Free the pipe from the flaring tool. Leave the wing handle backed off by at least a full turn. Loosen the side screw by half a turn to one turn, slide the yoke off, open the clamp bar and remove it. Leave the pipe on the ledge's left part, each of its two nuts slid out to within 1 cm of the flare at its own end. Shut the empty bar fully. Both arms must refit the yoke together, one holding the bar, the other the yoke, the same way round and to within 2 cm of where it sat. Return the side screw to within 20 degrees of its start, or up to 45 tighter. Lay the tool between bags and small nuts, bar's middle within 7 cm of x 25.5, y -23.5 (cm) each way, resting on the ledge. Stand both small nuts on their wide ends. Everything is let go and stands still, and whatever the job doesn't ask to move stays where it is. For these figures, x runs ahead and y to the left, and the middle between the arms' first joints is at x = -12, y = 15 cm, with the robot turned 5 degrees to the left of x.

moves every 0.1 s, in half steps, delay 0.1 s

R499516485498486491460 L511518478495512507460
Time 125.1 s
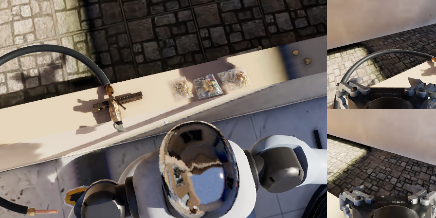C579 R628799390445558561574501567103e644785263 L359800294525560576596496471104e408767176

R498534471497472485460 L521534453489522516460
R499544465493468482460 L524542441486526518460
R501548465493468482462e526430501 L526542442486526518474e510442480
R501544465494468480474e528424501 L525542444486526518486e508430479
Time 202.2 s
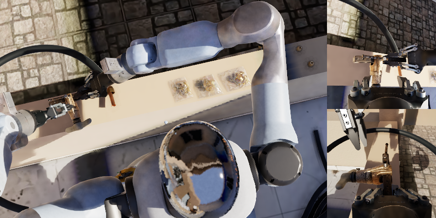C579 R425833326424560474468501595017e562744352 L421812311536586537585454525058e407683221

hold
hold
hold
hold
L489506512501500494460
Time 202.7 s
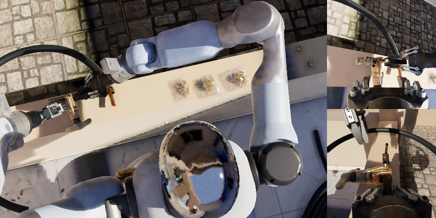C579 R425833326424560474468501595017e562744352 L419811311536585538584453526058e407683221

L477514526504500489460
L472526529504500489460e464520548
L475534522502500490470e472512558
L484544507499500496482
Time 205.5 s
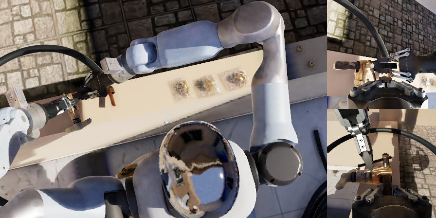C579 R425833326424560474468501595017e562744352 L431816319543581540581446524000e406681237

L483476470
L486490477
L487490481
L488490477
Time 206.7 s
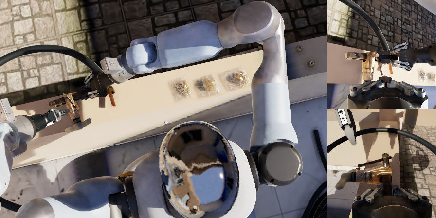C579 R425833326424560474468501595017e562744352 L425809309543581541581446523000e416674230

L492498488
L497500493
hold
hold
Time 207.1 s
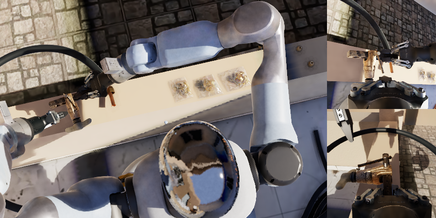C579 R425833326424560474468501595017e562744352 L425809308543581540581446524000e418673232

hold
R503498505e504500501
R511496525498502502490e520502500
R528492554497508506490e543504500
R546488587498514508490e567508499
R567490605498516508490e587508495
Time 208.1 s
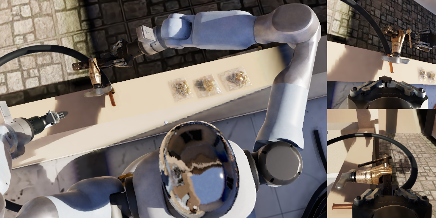C579 R448828357415551486484500599017e589746348 L425809308543581540581446524000e418673232

R679492625502526511490e639510436
R700496613504526509490e638508419
R716498593504526509490e633508406
R726504573507526507490e625506392
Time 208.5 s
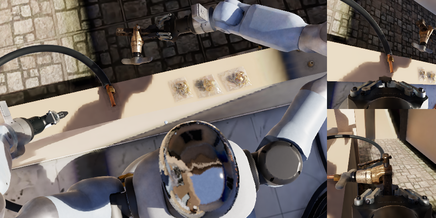C579 R485826381410544502501497600017e617748334 L425809308543581540581446524000e418673232

R735508550507526504490e613502380
R738510524506524499490e601498369
R733508499507522497490e586494364
R722508479507522497490e570492361
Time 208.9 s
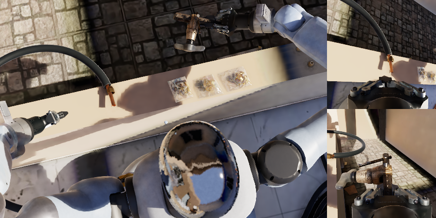C579 R533828390411542520518491598017e639748310 L425809308543581540581446524000e418673232

R708510459507520495490e555490364
R692512444505518493490e540488369
R670508436504518493490e528486379
R648506433501516494490e517486391
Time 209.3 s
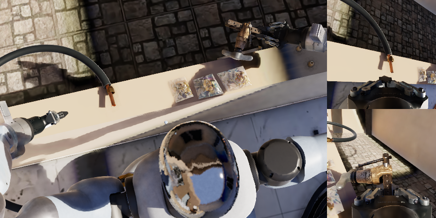C579 R575829381417544534530485594017e650746283 L425809308543581540581446524000e418673232

R619506434501512494490e508490406
R590506444501510494490e504492427
R565504458501508496490e500492447
R536504472e500496469
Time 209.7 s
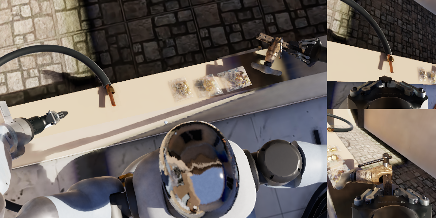C579 R598830369422547541537482591017e652744265 L425809308543581540581446524000e418673232

R513506486e500498490
R501502496
R498504498
hold
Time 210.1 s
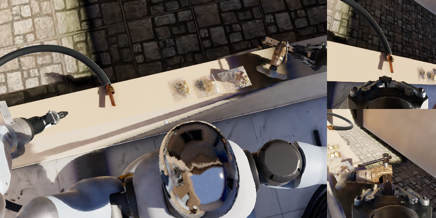C579 R601830367422547542537481591017e652743262 L425809308543581540581446524000e418673232

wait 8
R500510500 L517516516498500508540
R500522500 L535532531497500518540
R502528498 L556540536496504520540
R504528499e501518506 L559540534496506520525
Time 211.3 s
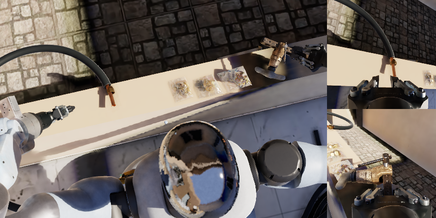C579 R600833367422547541538482591017e652744264 L427812312535585540585453525032e419672236

R504528501e501520504 L557540534496504520512
R504524503 L557540534496504520505
R504524503 L559542532494506519500e481518568
R502526500 L559542534494506519500e472528572
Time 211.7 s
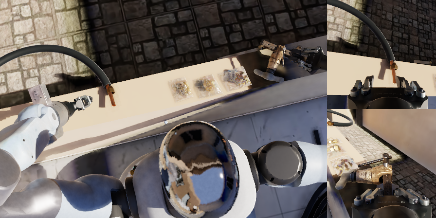C579 R601839366422547542538482591017e652746266 L436820320521590538591468526050e419672250

R502516500 L562538539497504518500
R502508498 L559538534497504518500
L539526518498506512500e438556537
L537522519499504506500e438562535
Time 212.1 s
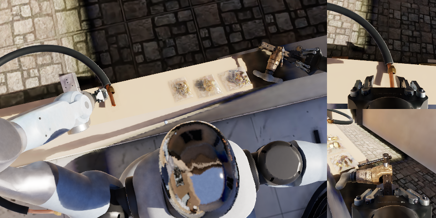C579 R601841367422547542538482591017e652746268 L445827326508593535595483525050e414679265

Re500510490 L528526522498502512500
Re500512490 L532528523498502510500
R502498502 L526520515498502508500e471550543
L515520509499500506500e471546531
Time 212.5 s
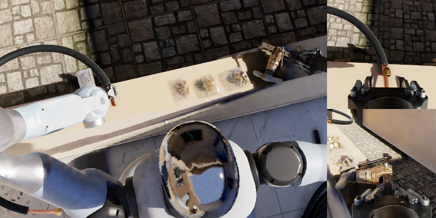C579 R601842366422547542538482591017e652747268 L449832330501594534597491524050e407688273

L513518507499500504500
L507518504499500506500
L503514505e478540518
L504514503499502504500e464550509
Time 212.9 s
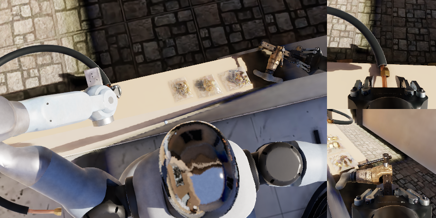C579 R601841367422547542538482591017e652748267 L451835331496594533597495523050e405694279

Re500512488 L507514504500500502500
Re501514486 L507512504499500504500
L504510503e479540512
L504506503e473538501
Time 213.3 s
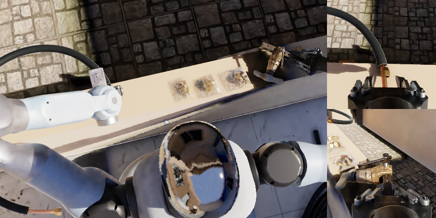C579 R601842366422547542538482591017e652749266 L451838331493594533597499523050e402700282

L506504501
hold
hold
hold
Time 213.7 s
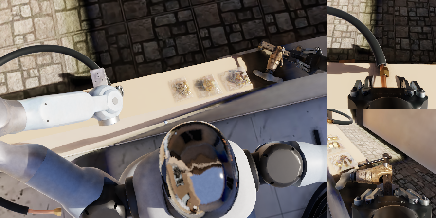C579 R601841367422547542538482591017e652749266 L451838331494594533597499523050e399704282

hold
hold
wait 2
L500504502
L499510504
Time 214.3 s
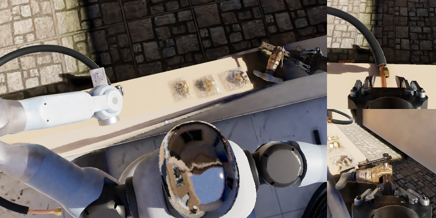C579 R601841367422547542538482591017e652749266 L451838332494594533597498523050e398705282

L499512504e477538502
R500502500 L501512504e472546499
L504512503
R500502500e499512494 L504510503
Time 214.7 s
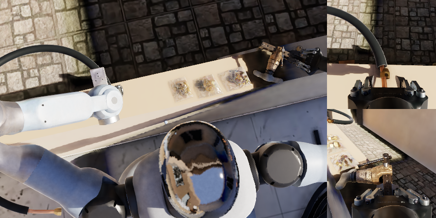C579 R601842366422547541538482591017e652750266 L451840332493594533597499523050e395710282

R500502502e500514492 L501510504e484532501
L501512504e480540500
R500504500 L502512502
R500504500 L502512502
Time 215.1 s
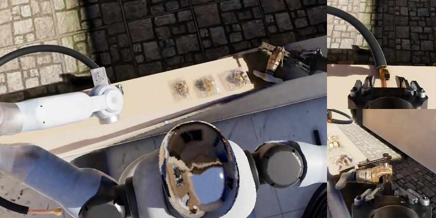C579 R601842367422547542538482591017e652751265 L451843333494594533597499523050e393715282

L501512504
R500504500 L501510504e489530502
R500504500e500518490 L501510504e486534499
R500502502e498518487 L503512505
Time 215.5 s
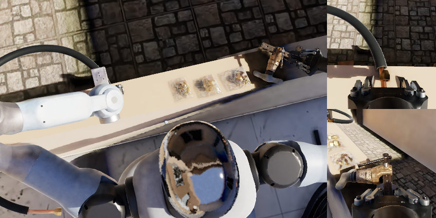C579 R601843366422547541537482591017e652751265 L451845334493594533597499523050e392718283

R499500504 L502512502
R500504500 L501510504
R500506498 L501512504e495524503
R498506498 L501512504e491528502
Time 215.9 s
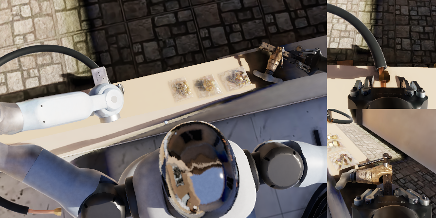C579 R601843367422547542538482591017e652753264 L451847335494594533597499523050e391722283

R498508500e499514494 L502508500
R498512500e499516496
R500508500
R502510498
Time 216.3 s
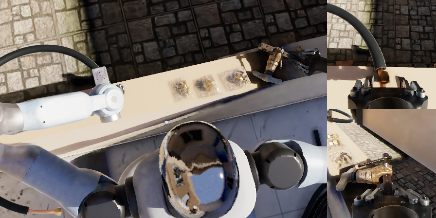C579 R601844367422547542538482591017e652755264 L451848335494594533597498523050e390725283

R500512500 Le491516494
R500510500 Le491520492
R500510498e498518491
R501514496e498522489
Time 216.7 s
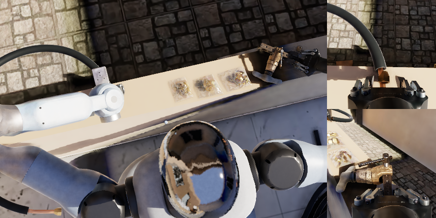C579 R601845367422547542538481591017e652755265 L451848335494594533597498523050e389726283

R500514498
R500500500500500500490
R500500500
hold
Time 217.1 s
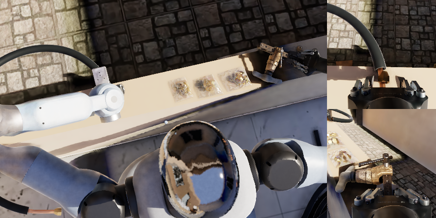C579 R601846368422546542538481591017e652757264 L451848335494594533597498523050e389727283

R500506498
R500504498
R500504498
R500504498500500500521 L500500500500500500469
R500504498500500500521 L500500500500500500470
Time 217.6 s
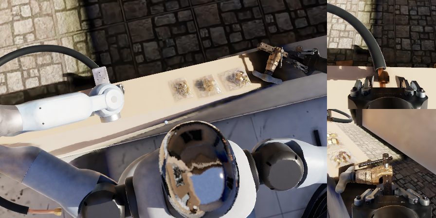C579 R600845368422546542538481591017e652757264 L451848335494594533597498523046e389727282

R503506496498500500518 L500500500500500500477
R502512490496500497505 L500500500500500500493
R502510492 L502500500500500500494
R499504496 L502500500500500500494
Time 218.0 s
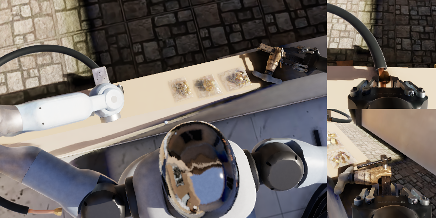C579 R601845368422546543538480590036e652758264 L451848335493594533597499523025e389727282

R501504496 L502500500500500500494
R510492492 L503496484500500500504
R519480485 L505492466
R523470486 L507490454
